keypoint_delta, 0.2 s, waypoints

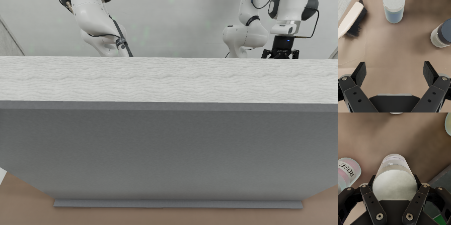R -200 794 480, 0 100 0, 65 0 -76, 77. L 483 607 680, 0 89 -47, -100 0 1, 88. Camera 879, 1 80 60, 100 -1 0

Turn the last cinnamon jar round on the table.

R500500500522500474478500526
